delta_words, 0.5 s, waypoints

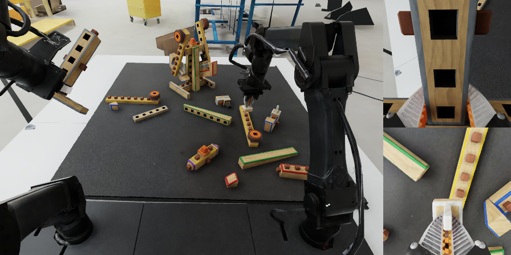R 219 431 658, -4 100 8, 98 2 20, 5. L -303 235 429, -2 70 72, 87 36 -33, 31. Camera 557, 0 64 77, 100 -1 0

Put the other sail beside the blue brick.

R right 62 up 5 away 18 tipaway 7 cw 23 tipright 3 close 5 L right 0 close 12
